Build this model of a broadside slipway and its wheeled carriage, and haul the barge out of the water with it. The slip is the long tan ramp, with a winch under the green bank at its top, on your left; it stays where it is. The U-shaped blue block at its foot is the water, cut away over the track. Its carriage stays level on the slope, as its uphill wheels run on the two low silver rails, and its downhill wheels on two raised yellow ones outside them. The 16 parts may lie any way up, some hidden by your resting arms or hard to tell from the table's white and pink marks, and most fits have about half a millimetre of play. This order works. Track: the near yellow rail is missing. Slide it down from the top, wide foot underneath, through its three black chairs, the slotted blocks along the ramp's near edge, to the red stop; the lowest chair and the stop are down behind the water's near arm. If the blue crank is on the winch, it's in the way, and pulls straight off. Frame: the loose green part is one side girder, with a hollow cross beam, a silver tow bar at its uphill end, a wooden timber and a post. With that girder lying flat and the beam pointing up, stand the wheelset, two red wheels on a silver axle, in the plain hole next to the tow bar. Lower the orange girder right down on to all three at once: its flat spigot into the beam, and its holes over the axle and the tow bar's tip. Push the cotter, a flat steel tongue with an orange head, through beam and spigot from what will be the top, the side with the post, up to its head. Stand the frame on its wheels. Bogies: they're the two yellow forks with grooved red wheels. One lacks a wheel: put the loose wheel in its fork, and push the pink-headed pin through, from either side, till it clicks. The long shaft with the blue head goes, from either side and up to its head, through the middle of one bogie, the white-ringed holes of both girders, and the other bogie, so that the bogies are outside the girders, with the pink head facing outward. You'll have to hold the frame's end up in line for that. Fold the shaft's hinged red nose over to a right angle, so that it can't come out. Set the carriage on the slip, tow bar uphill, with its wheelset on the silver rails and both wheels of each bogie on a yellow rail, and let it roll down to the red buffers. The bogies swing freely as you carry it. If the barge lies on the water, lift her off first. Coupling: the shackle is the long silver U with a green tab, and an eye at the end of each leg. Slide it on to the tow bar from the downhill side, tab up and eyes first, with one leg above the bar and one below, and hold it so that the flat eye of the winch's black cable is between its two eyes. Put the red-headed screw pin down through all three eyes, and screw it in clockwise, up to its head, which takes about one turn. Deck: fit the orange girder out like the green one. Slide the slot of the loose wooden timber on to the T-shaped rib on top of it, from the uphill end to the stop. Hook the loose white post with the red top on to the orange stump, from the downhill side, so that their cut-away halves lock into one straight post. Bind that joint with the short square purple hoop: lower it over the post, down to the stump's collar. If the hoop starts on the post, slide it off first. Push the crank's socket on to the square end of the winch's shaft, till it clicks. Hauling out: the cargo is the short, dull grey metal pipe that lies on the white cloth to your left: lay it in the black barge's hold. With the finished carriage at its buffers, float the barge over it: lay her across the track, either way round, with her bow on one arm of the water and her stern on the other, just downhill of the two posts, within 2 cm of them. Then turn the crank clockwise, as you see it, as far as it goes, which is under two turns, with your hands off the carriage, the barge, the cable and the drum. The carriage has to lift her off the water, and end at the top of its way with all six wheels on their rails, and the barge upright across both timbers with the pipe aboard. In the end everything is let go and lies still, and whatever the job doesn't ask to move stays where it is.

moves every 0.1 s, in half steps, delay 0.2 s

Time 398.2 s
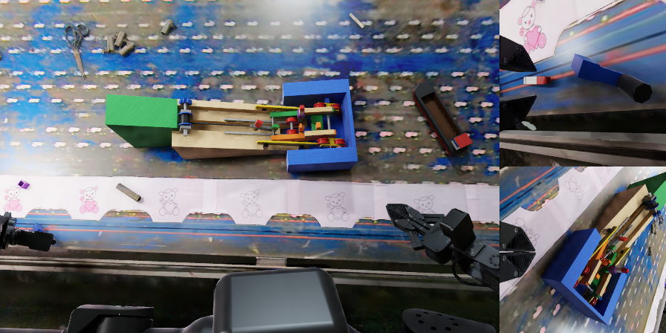C575 R571727277447564555572500570000e625616199 L305767267451586510480500402029e369644218

hold
L497512508
L493526512
L493532508
L494530506498498498500
L494520506
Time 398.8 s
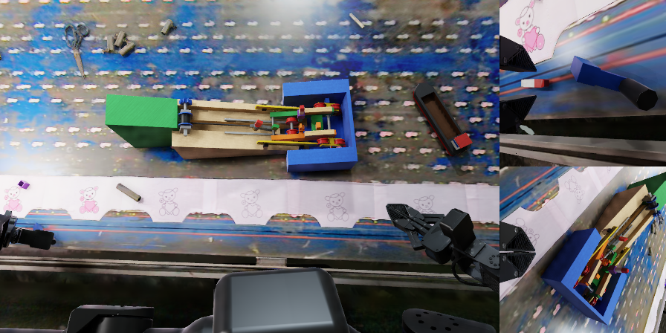C575 R571727277447564555572500570000e625616199 L304771268451586510480500402029e369648218

L496516506
L498508502
hold
L500500502500500500471
L500500502500500500471
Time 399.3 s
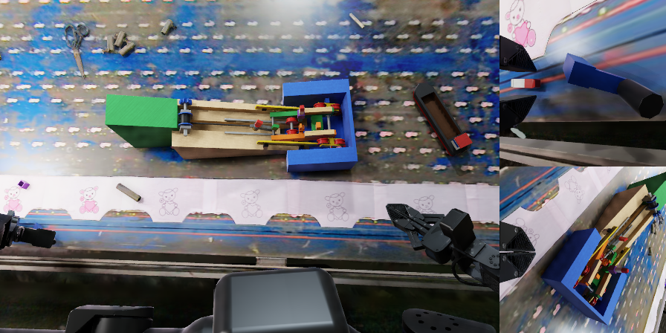C575 R571727277447564555572500570000e625616199 L303774269451587509480500402029e369654217

L500500502500500500480
L502500502500500500490
L502500500500500500490
L502500500500500500490
hold
hold
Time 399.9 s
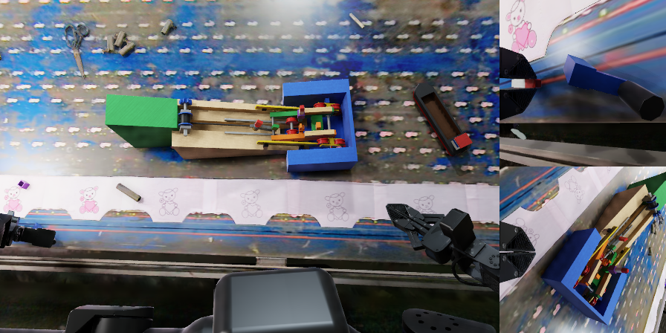C575 R571727277447564555572500570000e625616199 L303774269451587510480500402011e369652217

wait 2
L500478500
L502456500
L525416512507500490490
L553392518513498481490
L568384527515498481490
L584396530515498481490
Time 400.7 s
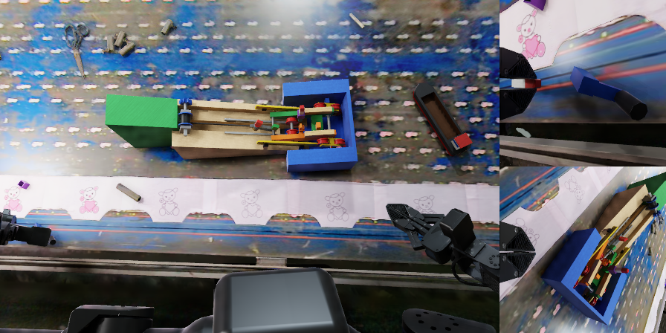C575 R571727277447564555572500570000e625616199 L310761271459590514483507402011e370638218

L604416535515498479490
L610424540515498479490
L619436542516500477490
L621442544518500475490
L623452544518500475490
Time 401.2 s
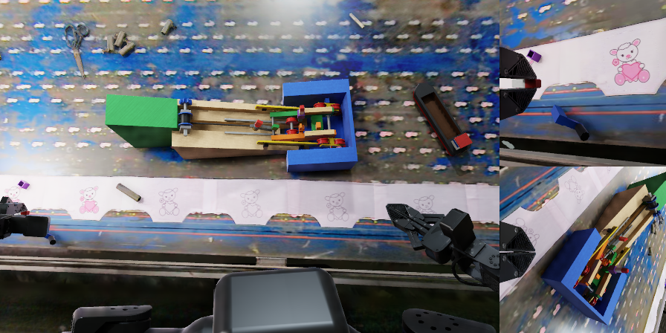C575 R571727277447564555572500570000e625616199 L336741279476594525489523403011e376614216

L625456545516502475490e519466483
L629462545514502475490e515476485
L631464547514502475490
L633470547514504475490
L633472549514506475490
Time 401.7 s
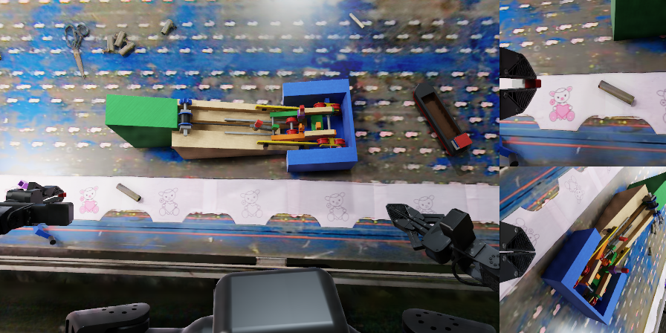C575 R571727277447564555572500570000e625616199 L368731289498593536497536407011e379607211

L635476547512506473490
L637480547510506471490
L637484547506508470490
L639486546504508470490
L639488546502508470490
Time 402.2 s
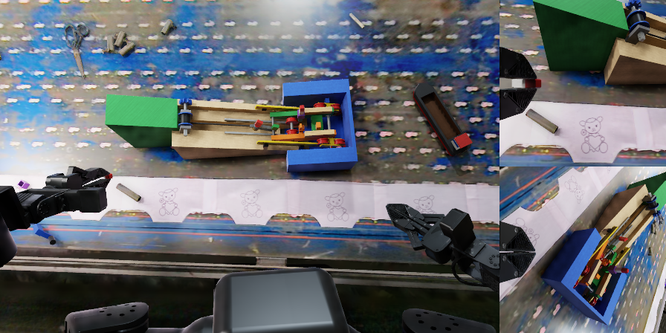C575 R571727277447564555572500570000e625616199 L401726300521588543503544410011e377612211

L641492542500510472490
L641494544498510472490
L645494542496510470490
L645494544494510470490
L643496544492510469490
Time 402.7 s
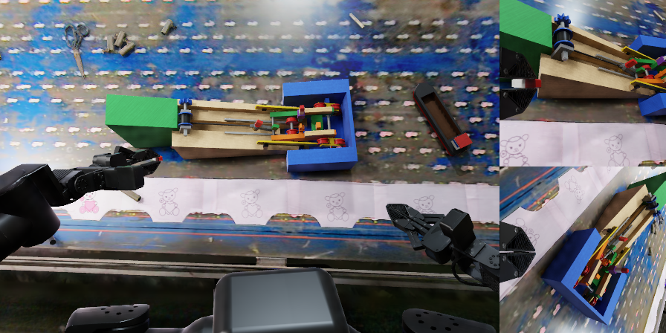C575 R571727277447564555572500570000e625616199 L434725310544581539507541409011e373635218

L647494546490508467490
L655488551490506465490
L657484555490508467490
L649488552488508473490
L643494550488508475490e606590587
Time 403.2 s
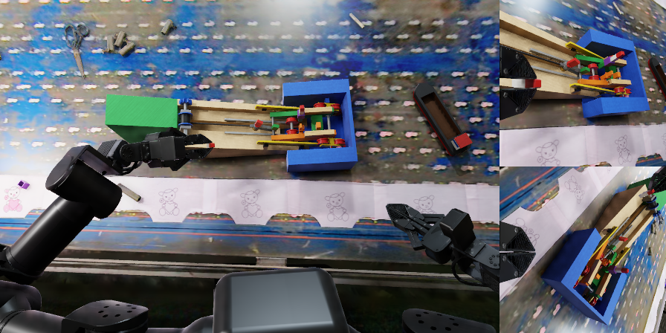C575 R571727277447564555572500570000e625616199 L468727320564572526508528404011e381680230

L643496548486508475490e613576580
L643506544482508475490
L641510544484508477490
L635516543484506477490
L634524539481506479490
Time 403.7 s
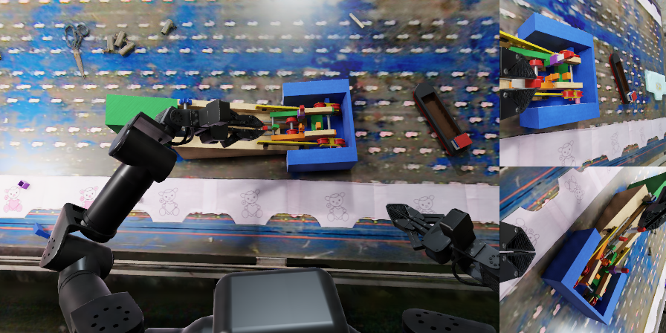C575 R570727277447564555572500570000e625616199 L502729331579561512506511401011e406697249

L602522529485504483490
L573514519491504487490
L533508510494502494490
L514500503
L504496502
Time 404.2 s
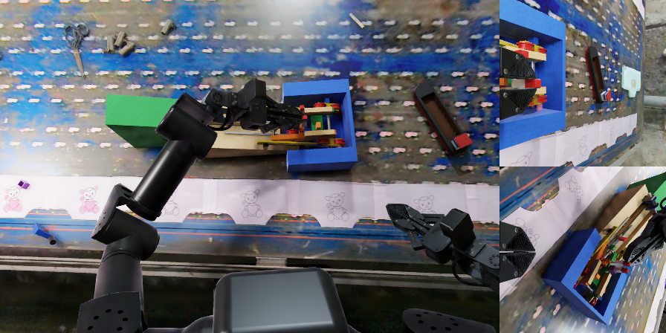C575 R570727277447564555572500570000e625616199 L523735337586551503504500400011e425700259

L502498500
L502498500
L502496500
L502496500
L502498500
hold
L502498500
L504496500
L504496500
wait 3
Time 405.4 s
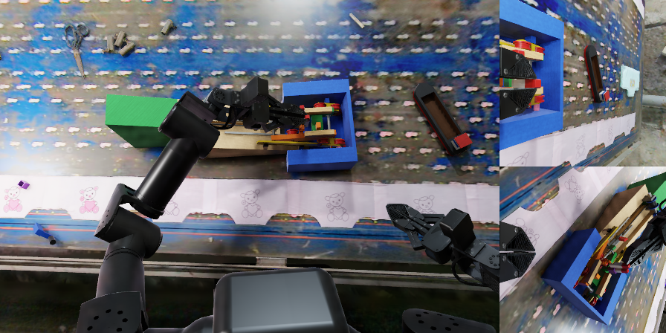C575 R570727277447564555572500570000e625616199 L523734338586551503504500400011e426700260

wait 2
L494508502
L488516503500498502490
L488514503
L492508503
L496504502
L498504502
L498504502
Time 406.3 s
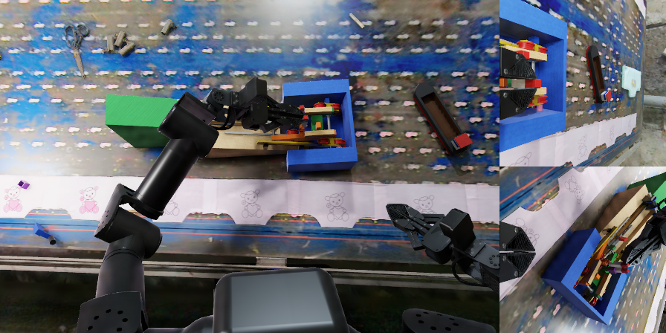C575 R570727277447564555572500570000e625616199 L522736338586551503504499400011e426700260

L498504502
L498502502
hold
L498502500
L496502502
L496502502
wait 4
L498502500
L500506500
L500506500
L500506500
L502506498
L502506498
L502508498
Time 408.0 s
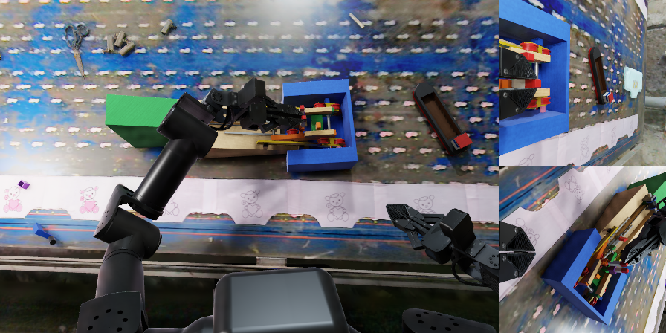C575 R570727277447564555572500570000e625616199 L521737338586551504505500400011e426700260

L502510498
L502512498
L502514498
L502510498
L502508498
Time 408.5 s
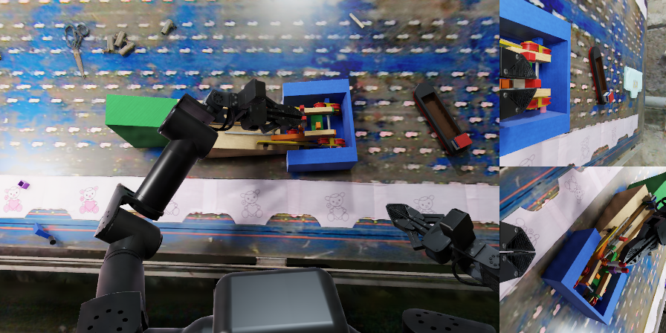C575 R570727277447564555572500570000e625616199 L521739338586551504504500400011e426701259

L500510498
L500508498
L500508500e494494504
L502510500e496494504
L498506500
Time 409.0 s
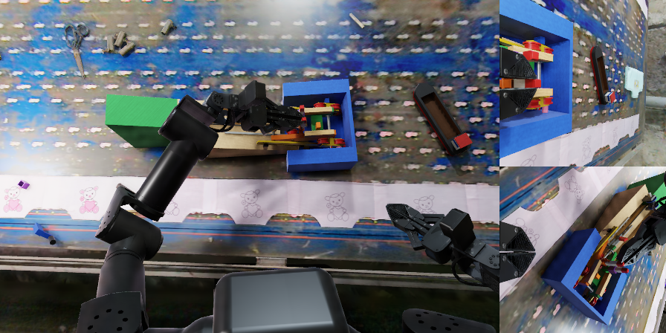C575 R570727277447564555572500570000e625616199 L522740338586551504505499400011e426701259

L498506500
L498506500
L498506500
L500500500
hold
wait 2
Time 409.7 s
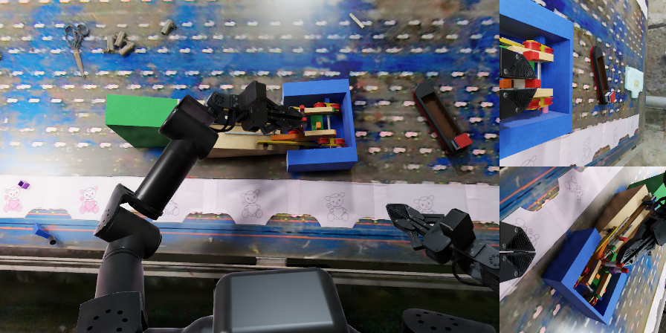C575 R570727276447564555572500570000e625616199 L522740338586551504504500400011e426700260

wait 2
L500498500
L496498500
L494498500
L494500500
L494500498
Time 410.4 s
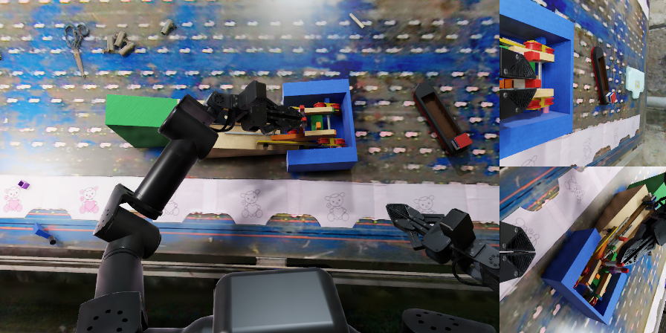C575 R570727276447564555572500570000e625616199 L521740338586552504505500400011e425700260

L492498497
L490500499
L494500500
hold
hold
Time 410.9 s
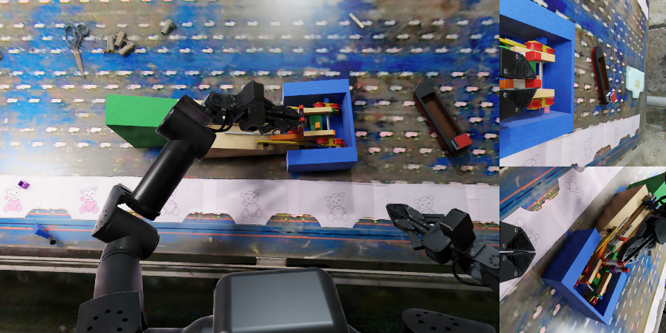C575 R570727276447564555572500570000e625616199 L520740338586551504504500400011e425700260

hold
hold
hold
L500502500
L504502500
L504502500
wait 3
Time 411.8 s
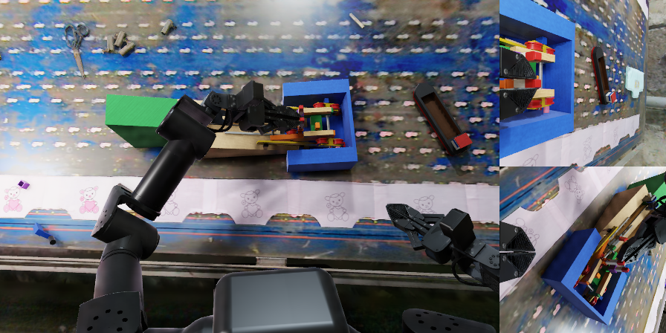C575 R570727276447564555572500570000e625616199 L520740338586551504505500400011e425700260

hold
hold
hold
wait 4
L500500500500500498521
L500500500500500498521
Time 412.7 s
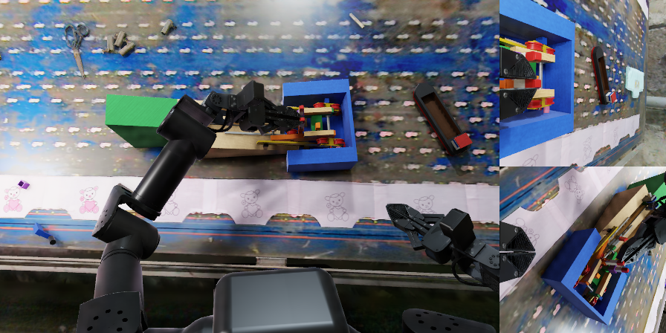C575 R570727276447564555572500570000e625616199 L520740338586551504505500400011e425700260

L500500500500500500518
L502494500502502498508
L502494500
L502494500
L504492498
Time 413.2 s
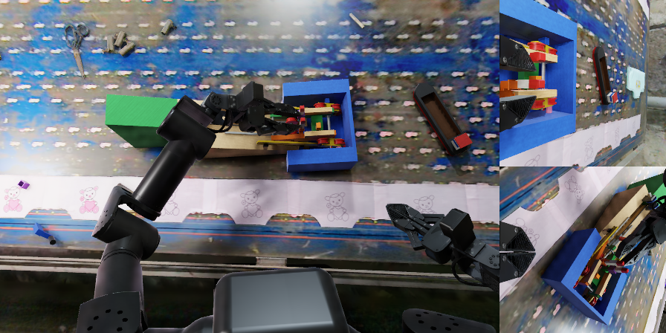C575 R570727276447564555572500570000e625616199 L520741338586551504504500400031e425700259

L504492498
L504492498
L504492498
L504492498
L504492498
L502494500
L502494500
L502496500
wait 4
L474482500
L446466500500498500500
L440470504
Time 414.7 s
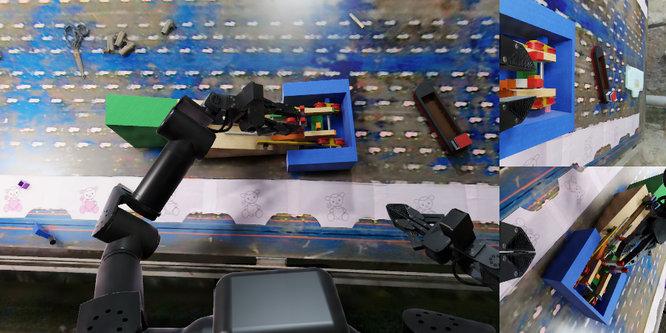C575 R570727276447564555572500570000e625616199 L520739337586550503503500400031e423700259

L456480501
L450480493491492507500
L433474489483486513500
L397466487477476518500
L371464481470470524500
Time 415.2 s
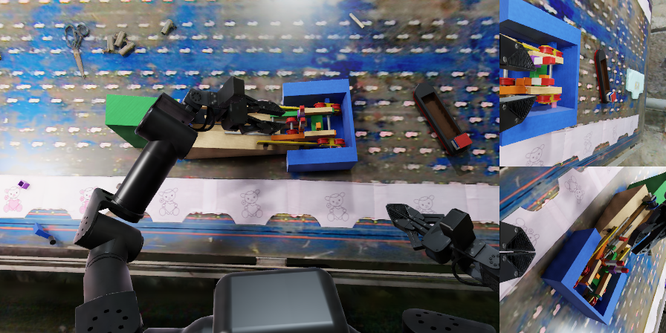C575 R570727276447564555572500570000e625616199 L506733336584555504509493401031e413697256

L355468480472466526500e438472476
L355472480474464524500e445474476
L359480476474462522505
L357484478474462522505
L359488480476460522500
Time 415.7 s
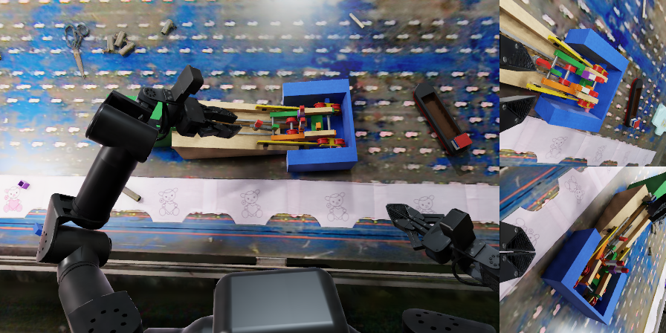C575 R570727276447564555572500570000e625616199 L472726330568573510542472414032e399690252

L363488481481460521500
L363490479481460521500
L349492480480456523500
L327494478480448525500e423378461
L309492475480440527500e433388451
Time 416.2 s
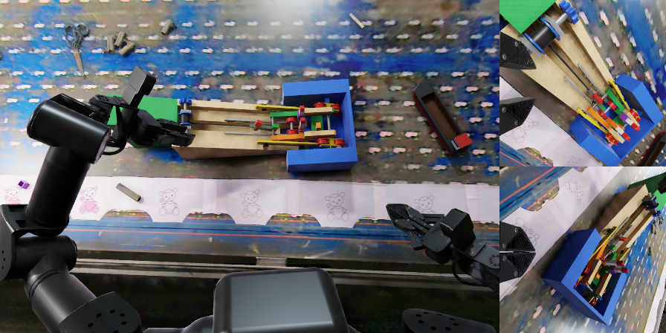C575 R570727276447564555572500570000e625616199 L444726324552584513570467436035e386677246

L303492475482438527500e445410448
L309496475484440525500e459436449
L329502476488444523500
L352512472491450519500
L350520470493448518500
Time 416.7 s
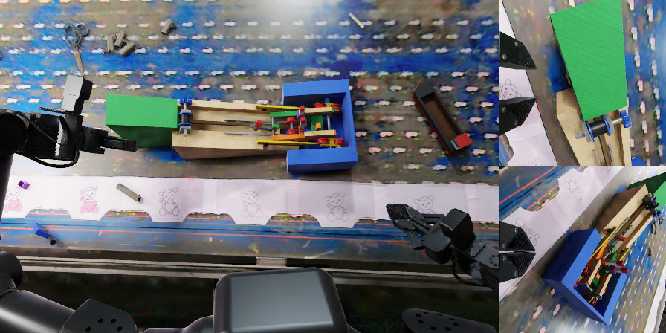C575 R570727276447564555572500570000e625616199 L404725318527594519595477479035e374659237

L348522466493448520500
L348528462495448520500
L352530464497448518500
L351538458499448518500
L354542460501450518500
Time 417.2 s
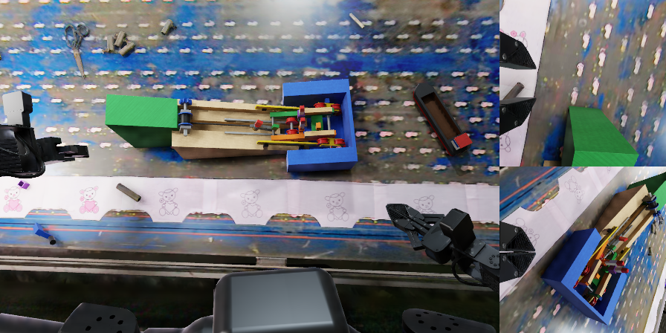C575 R570727276447564555572500570000e625616199 L368730312502597523597492525035e370652226

L357548454501450518500
L361554456503450518500
L365566457507450519500
L370574459509450517500
L387592458509452517500
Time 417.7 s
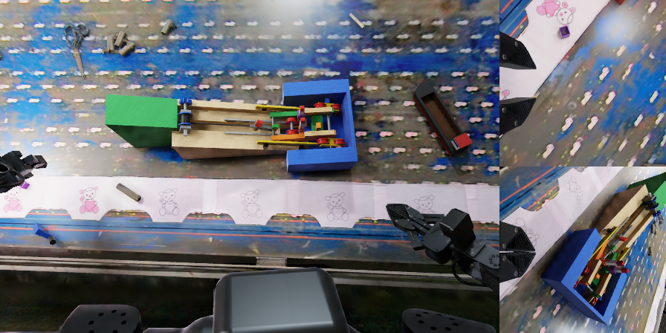C575 R570727276447564555572500570000e625616199 L333741306477594526576501565035e369649219

L400606465513454515500
L440598470509466511500
L462578475505476508500
L485542487502488504500
L497518490
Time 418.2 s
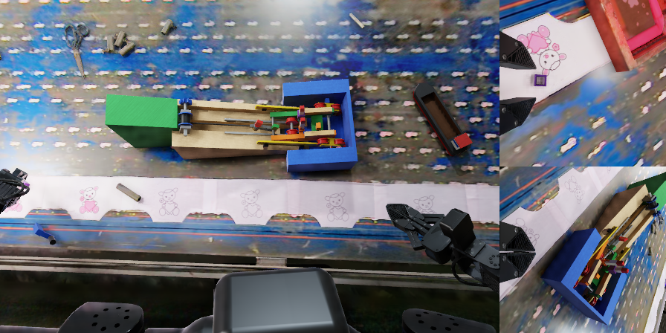C575 R570727276447564555572500570000e625616199 L311761301457587524549500587035e370656221

L496502496
L496500498
L496500498
L496500498
L496498498
L496500498
L496500498
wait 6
L494510504500506500500
L489522509502510500500
L489528511502510498500
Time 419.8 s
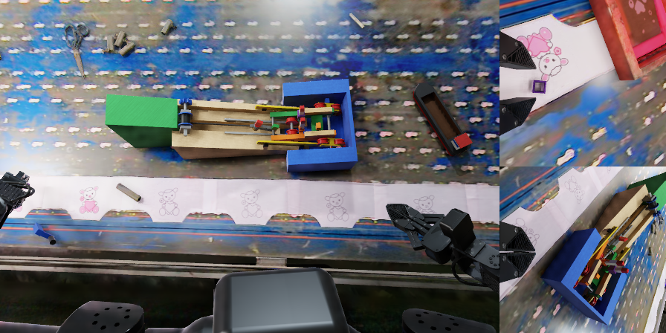C575 R570727276447564555572500570000e625616199 L310764300457587524549501587035e370660222

L491530511500510498500
L489524511
L493522510
L495518508
L498514506
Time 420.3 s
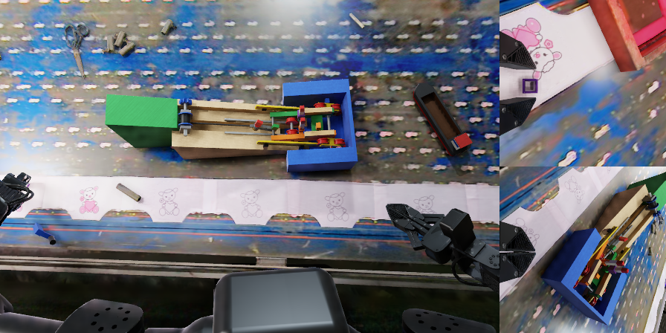C575 R570727276447564555572500570000e625616199 L307770302458587527555500584035e372665226

L498506504
L500502504
L502500502500502500473
L502500502500502500473
L502500500500500500479
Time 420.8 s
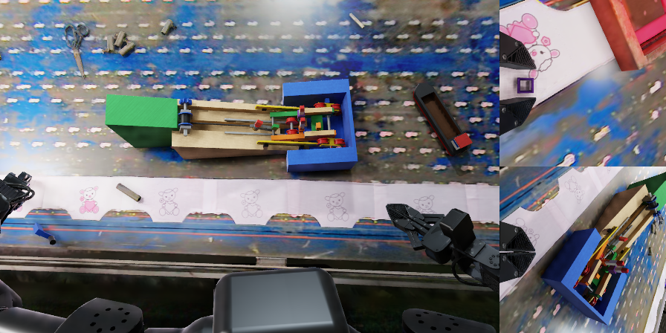C575 R570727276447564555572500570000e625616199 L306772303459587527555500584029e374668228

L500500500500500500490
L500500500500500500490
L500500500500500500490
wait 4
L502476500
L504452500
L524410504500508500490
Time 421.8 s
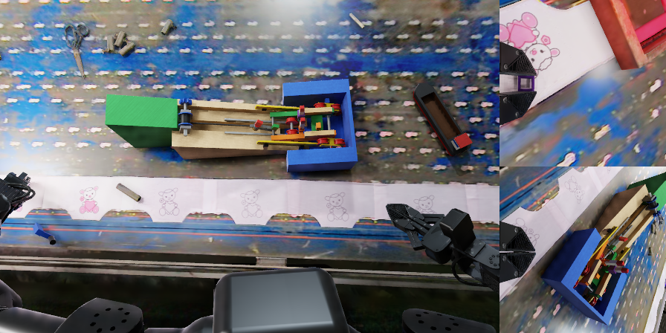C575 R570727276447564555572500570000e625616199 L307771303459587527555500583019e373664226

L550382507498514500490
L571378513498516500490
L587388516500516500490
L607406521500518498490
L613414522500518500490
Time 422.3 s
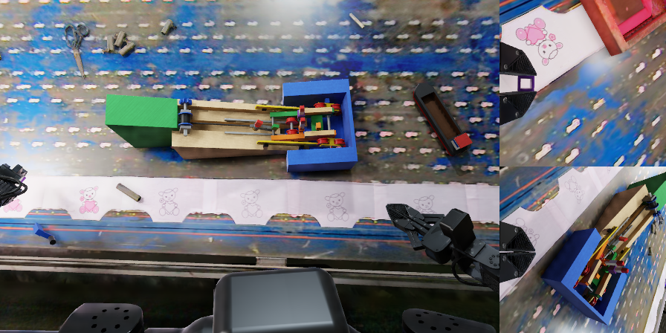C575 R570727276447564555572500570000e625616199 L322747305463588530563501578019e369649217

L623426524500516500490
L626434527500516498490
L632444527500518498490e504470498
L634450527502518500490e504478506
L637464519498518500490
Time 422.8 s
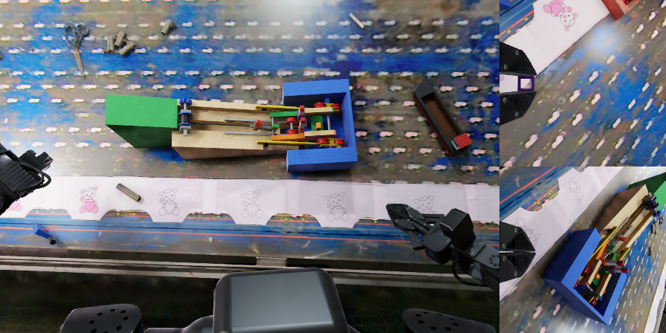C575 R570727276447564555572500570000e625616199 L353730311469589534573500568019e369639212

L641472520498518498490
L644472530502518498490
L648474530502518496490
L650478530502520496490
L650478530502518496490
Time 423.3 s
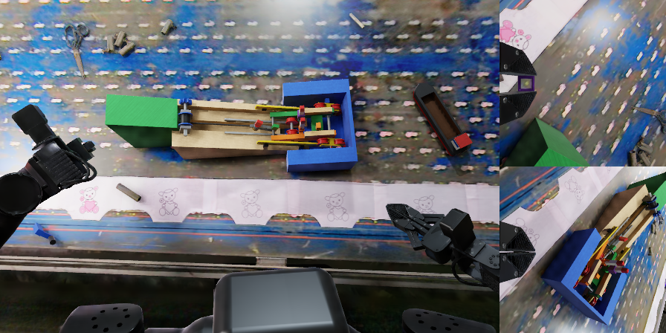C575 R570727276447564555572500570000e625616199 L387723315473589536582502557019e370645218

L652482530502518496490
L656484531502520496490
L656488531502520496490e546570591
L656492529502520496490
L650486532504520498490
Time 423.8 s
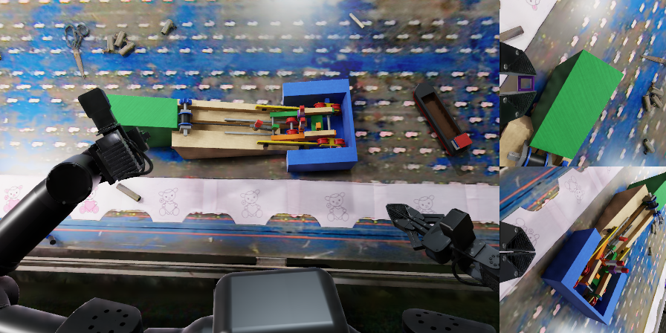C575 R570727276447564555572500570000e625616199 L422720321479590539590502544019e376663236

L644478534506518500490
L644482534506518500490
L644488532506520502490
L644496528504518502490
L647500526504518500490
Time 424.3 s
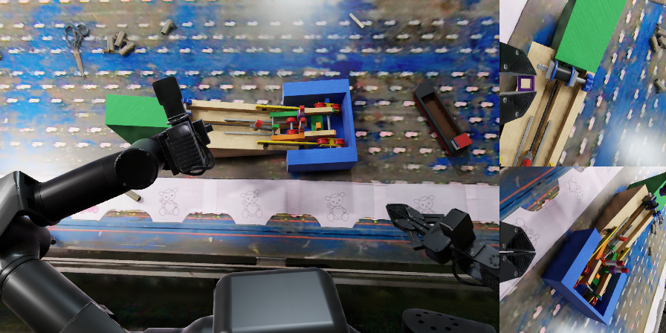C575 R570727276447564555572500570000e625616199 L459720328486589543595500530019e391662260

L647506524502518500490
L645512522502518500490e612492566
L645518522502518500490e616490556
L643518524504518502490
L639526520502516502490
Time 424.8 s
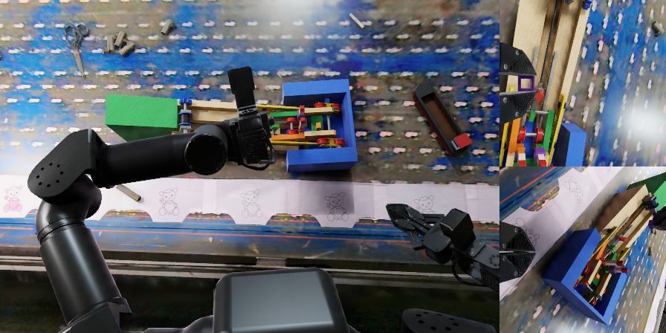C575 R570727276447564555572500570000e625616199 L494722334493588547599500516019e416661278

L633534517502516502490
L597532513502512500490
L566526506502508500490e562490506
L530514504e532486504
L510500503
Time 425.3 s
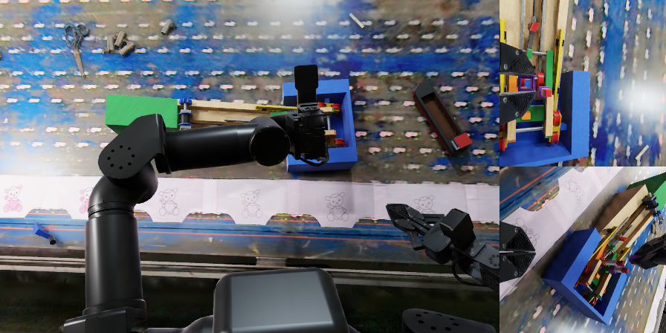C575 R570727276447564555572500570000e625616199 L521730338498587549600500505019e439661284

hold
hold
hold
L500510500
L498520498
L498516498
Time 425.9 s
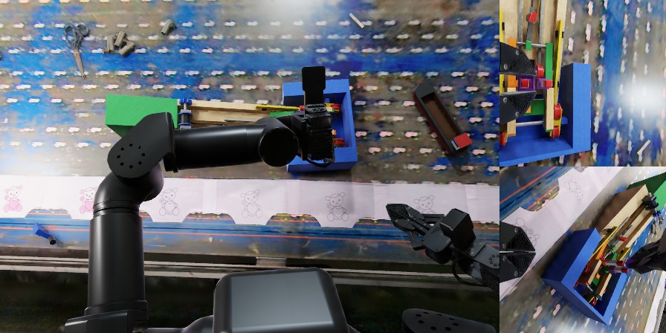C575 R570727276447564555572500570000e625616199 L523730339498587549600500504019e442660284

L498508498
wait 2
L500504500
L500506500
L500506500
L500506502e502486502
